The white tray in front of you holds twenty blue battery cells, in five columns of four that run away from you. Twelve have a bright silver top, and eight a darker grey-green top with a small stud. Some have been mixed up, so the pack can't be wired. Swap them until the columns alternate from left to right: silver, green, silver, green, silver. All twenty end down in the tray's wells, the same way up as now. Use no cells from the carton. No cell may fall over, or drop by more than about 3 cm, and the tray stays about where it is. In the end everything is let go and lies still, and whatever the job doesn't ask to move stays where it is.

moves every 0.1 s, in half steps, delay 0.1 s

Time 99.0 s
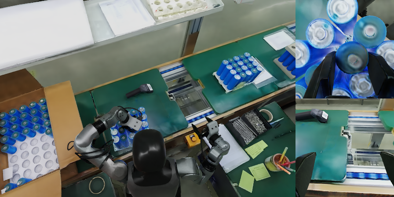C561 R568727339458527586590501544082e563735272 L485731330544589486451510413038e434679300

L496502494494502504490
L496502494493500506490
L495500496491500505490
L495500496488500508490
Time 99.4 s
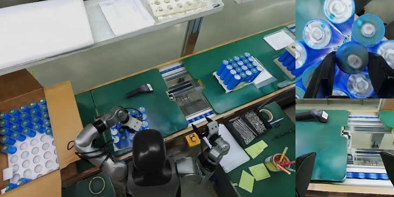C561 R568727339458527586590501544082e563735272 L484731330542589484450508414038e434679300

L497502497488498508490
L498504499489498506490
L499506502489498506490
L502506505489500504490
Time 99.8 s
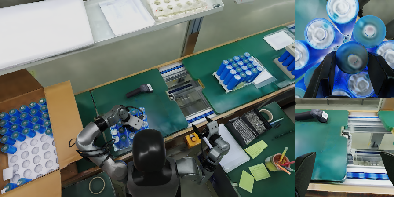C561 R568727339458527586590501544082e563735272 L485731331540589481450504413038e436679302

L500506504491500505490
L501508507492498503490
L503508508492498503490
L504508511492498503490
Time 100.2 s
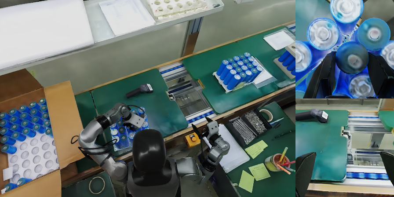C561 R568727339458527586590501544082e563735272 L486732332538590477449500414038e438679305

L501506507495498502490
L499502506
hold
hold
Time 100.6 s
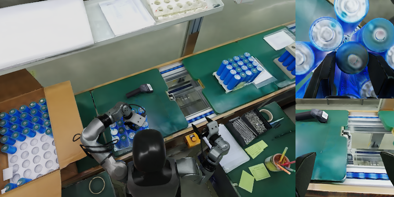C561 R568727339458527586590501544082e563735272 L486733332537589475449497414038e439680307

hold
hold
L497500501499498502514
L498500499499498502510
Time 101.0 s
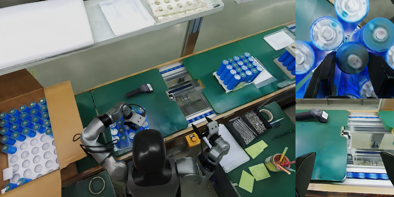C561 R568727339458527586590501544082e563735272 L486733333537589475450497414039e439680307

L498502499499498502507
hold
hold
hold
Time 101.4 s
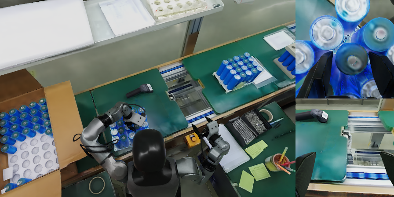C561 R568727339458527586590501544082e563735272 L486733333537589475450496413047e439679307

L500484500
L500468500
L495442502500488500535
L490422502499476497535
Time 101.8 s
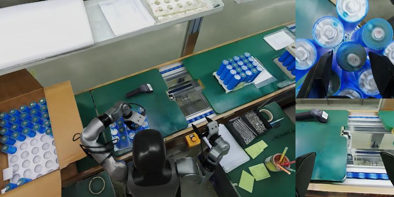C561 R568727339458527586590501544082e563735272 L486730333537590476452496413054e439678306

L477424503499466497521
L468438503496464498500
L454444505496468498500
L448444507496474498500
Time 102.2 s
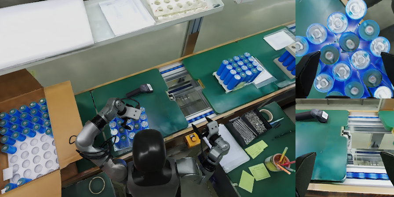C561 R568727339458527586590501544082e563735272 L481717335541590485470498405081e437673300

L464462506498484499500
L483486503497494501500
L496500500
hold
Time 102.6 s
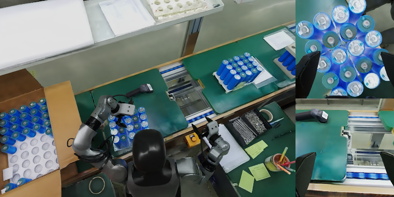C561 R568727339458527586590501544082e563735272 L475711336544589488480497402081e435672297

hold
hold
hold
hold
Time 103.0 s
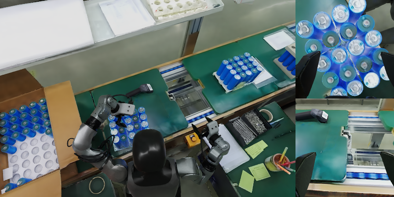C561 R568727339458527586590501544082e563735272 L475711336544589488480496402081e435672297

hold
hold
hold
hold
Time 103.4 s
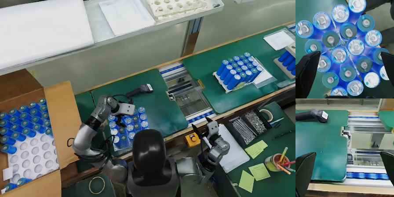C561 R568727339458527586590501544082e563735272 L475711336544589488480496402081e435672297

hold
hold
hold
hold
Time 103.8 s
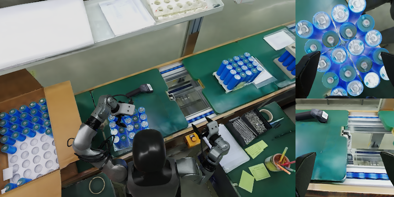C561 R568727339458527586590501544082e563735272 L475711336544589487480496402081e435672297

hold
hold
hold
hold
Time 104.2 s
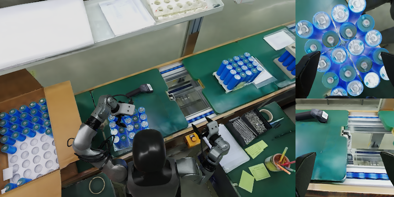C561 R568727339458527586590501544082e563735272 L475711336544589487480496402081e435672297

done
